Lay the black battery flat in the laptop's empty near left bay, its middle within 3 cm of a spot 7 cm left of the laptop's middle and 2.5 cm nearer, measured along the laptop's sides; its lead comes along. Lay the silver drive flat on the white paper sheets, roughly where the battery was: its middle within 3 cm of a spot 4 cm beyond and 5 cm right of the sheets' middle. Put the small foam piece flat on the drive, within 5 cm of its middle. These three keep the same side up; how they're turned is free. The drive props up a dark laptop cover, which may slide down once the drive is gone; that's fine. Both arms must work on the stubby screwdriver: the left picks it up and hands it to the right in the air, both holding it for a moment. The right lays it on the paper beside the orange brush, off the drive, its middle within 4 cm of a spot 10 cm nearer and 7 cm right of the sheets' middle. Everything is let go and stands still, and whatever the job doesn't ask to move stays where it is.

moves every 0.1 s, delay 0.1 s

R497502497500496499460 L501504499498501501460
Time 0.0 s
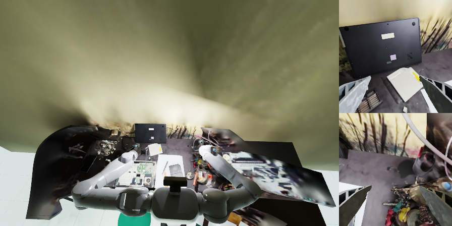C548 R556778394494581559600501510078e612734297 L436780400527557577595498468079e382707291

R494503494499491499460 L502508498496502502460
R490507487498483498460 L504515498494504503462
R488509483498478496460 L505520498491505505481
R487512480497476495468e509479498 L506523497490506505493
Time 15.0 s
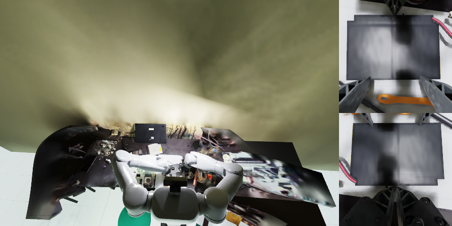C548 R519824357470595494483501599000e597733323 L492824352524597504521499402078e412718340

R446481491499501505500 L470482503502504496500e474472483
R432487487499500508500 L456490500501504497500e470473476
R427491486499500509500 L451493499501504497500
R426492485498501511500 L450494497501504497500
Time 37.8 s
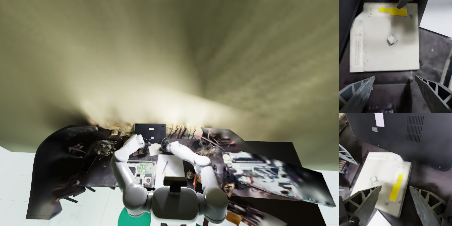C548 R470823416445575537580535548045e552741338 L439826407525597507527500404066e413719340

R500506500 L501504501
R499506500501500500500 L500504501
R499506500 L500505502
R499506499501500500500 L500505502
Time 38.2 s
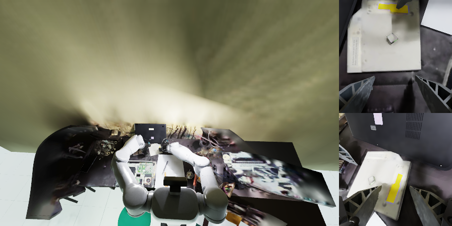C548 R470825416445574538580535549045e551742338 L439828407525597507527500404066e414720340

R499504500 L501504501
R499504499 L501503500
R500503500 L501503500
R500503500 L501503501
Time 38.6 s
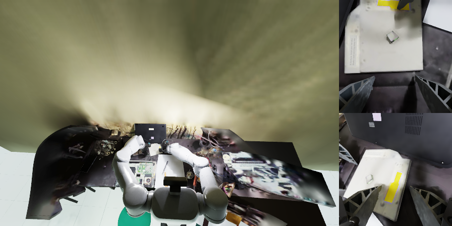C548 R470827416445574539580534549045e550743337 L439829407525597507527500404066e415721341

R499503500 L501503501
R500500500 L500500500
R500500500 L500500500
hold
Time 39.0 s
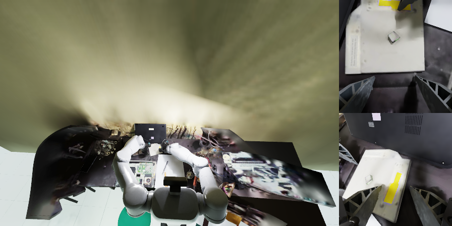C548 R470827416445573539580534549045e549743337 L439830408525597507528500404066e415721341

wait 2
R499499500 L501499500
R498498499 L502498501
R493498498 L505498502
R490498497 L508499503
R484497494 L512498503
R480497491 L514497504
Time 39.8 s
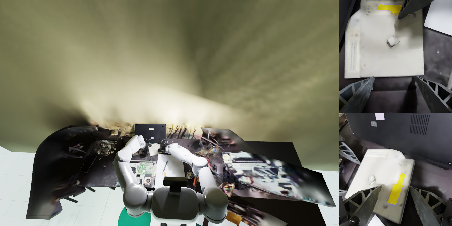C548 R468827415445574539581534549045e548743337 L441829408525597507528500404066e416721341

R478496489 L516496505
R474495485499498503500 L520495505
R475495485499498504500 L519495505501502498500
R476495484498497504500 L519495505502502497500
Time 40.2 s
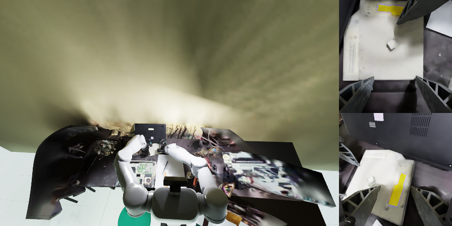C548 R467827416449575542583531547048e546743337 L441829408521597507530500404066e417721342

R477495484498496504500 L519495504501502496500
R477495484498496504500 L519495504501502496500
R477495484498496504500 L519495504501502496500
R477495484498496504500 L519495504501502496500
R477495484498496504500 L519495504501502496500
R477495484498496504500 L519495504501502496500
R478493482495496504500 L520492501498502496500
R479490479492496504500 L520490499495502496500
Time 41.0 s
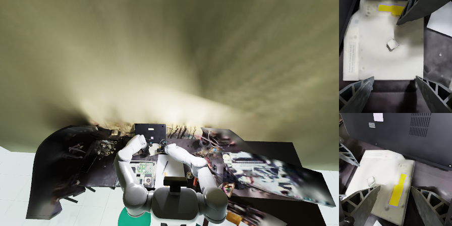C548 R467827416449575542583531546049e546743337 L441829408521598506530499404066e417721342

R481486475487497505500 L522486495491502497500
R482482473484497505500 L523482493488502497500
R484482470487497505507 L524483489491502496500
R484483467491497506500 L524488486494501497500
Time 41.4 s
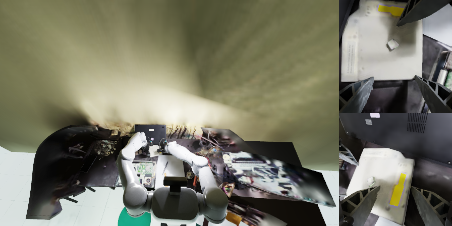C548 R468825410449581529584538540050e549742338 L442826402520597490529484406066e421720344

R484486463494496506500 L522491481497501496500
R484489462496496506500 L522493481500501496500
R482490466497496506500 L520494485501501496500
R482490471497497505500 L520493490501501496500
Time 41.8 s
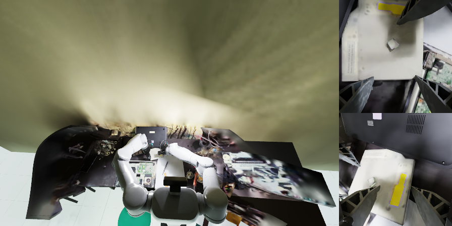C548 R470824402449582525583540538050e558743337 L444825394520597485530480407066e416717342

R482489473497497505500 L519493492501501496500
R482489473497497506500 L519493492502501496500
R485486470498497506500 L522490489504502496500
R489484467500498505500 L525487486505503496500
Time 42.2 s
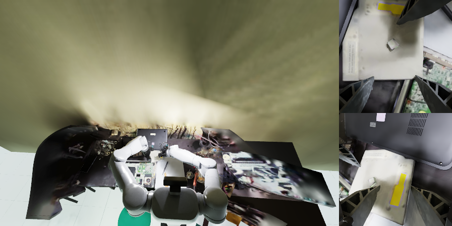C548 R472824396449583524584540537050e564744335 L446825388520597486530481407066e411715339

R499480465505501504500 L534484486510506495500
R507478464510502504500 L542482486515508494500
R518482461508503504500 L551483483513510494500
R526487460504505503500e541507472 L558486481510512494500
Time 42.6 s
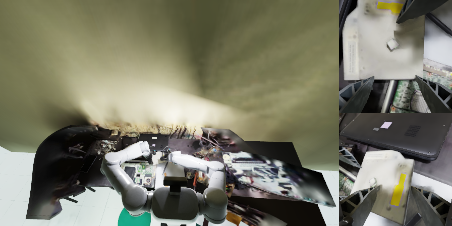C548 R479819387453580537587534536050e577745329 L453822381520598499524494403066e403712333

R533492460499507503500e541504469 L565489480506514494500
R536495459495508504500 L568493476502514495500
R540495461495508504500 L571495477501515496500
R541495462496508504500 L571495476500515495500
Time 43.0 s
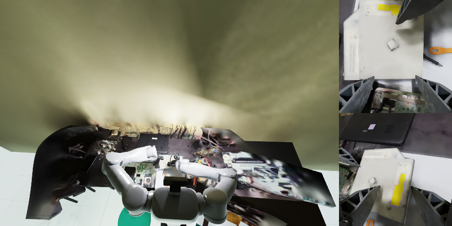C548 R498818375460580544591533524050e593745317 L471821372521598503509501400066e405713335

R533498468497507504500 L563498478500513495500e524514517
R525501473498505504500 L555501480500511496500e523515515
R509505481499502504500 L539506485499507496500
R496508489500499504500 L527510491499505496500
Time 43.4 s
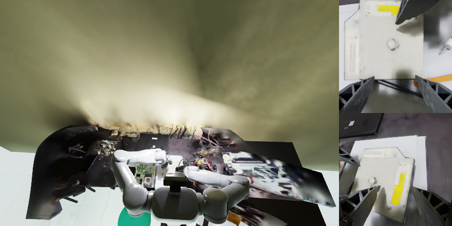C548 R515821364465581546593534511050e605741305 L488823365522598500496501400066e413718341

R487504495500498504500 L518507495500503496500
R485500495500498504500 L516503495500502496500
R483495497500498504500 L514499496499502496500
R484493497500498504500 L514496496499502496500
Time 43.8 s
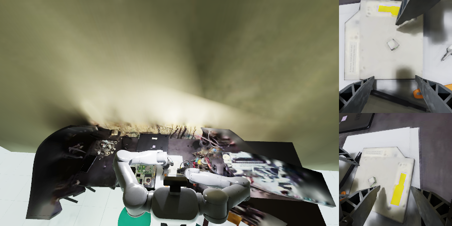C548 R517825363466582546594533510050e606741304 L490827364523597499495500400066e416721342

R484492497501498505500 L514495497500502497500
R484492497501498505500 L514495497500502497500
R484492497500497504500 L514495496500502496500
R484492497500497504500 L515495496500503496500
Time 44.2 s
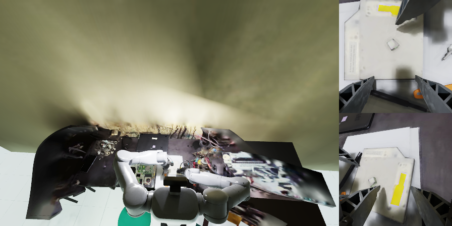C548 R517825363466582547594534510050e605741304 L490827364522597499495500400066e416721342

R484492497500498504500 L515494497500503496500
R484492497500498504500 L514494497500502496500
R484492498501498504500 L514494497500502496500
R484492498501498505500 L514495497500502496500
R484493497500498505500 L514496497500502496500
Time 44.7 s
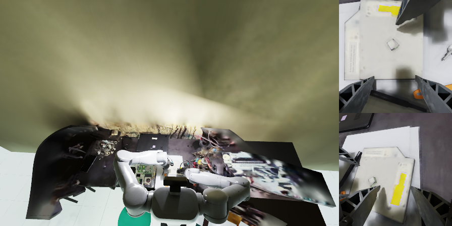C548 R517825363466582546594533510050e605741304 L490827364523597499495500400066e416721342

R487495497500498504500 L511497497500502496500
R490496498500497504500 L509497497500502496500
R496496499501497504500 L503498498500502497500
R502496500501498503500 L499498499499502497500
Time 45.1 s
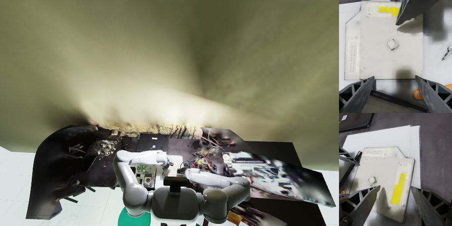C548 R517825362464581546593535512049e606741303 L490828364524597499494501400066e415721341

R506490500 L496490499
R508483501 L493484501
R511469503 L491471502
R511458504 L491461501
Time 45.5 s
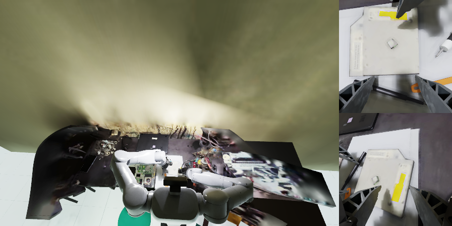C548 R519821361461581545592537513047e609737301 L488823364526596497492499400066e412717340

R510451504 L492454503
R511450504 L491451504
R508463504 L493464504
R506477505 L497478504
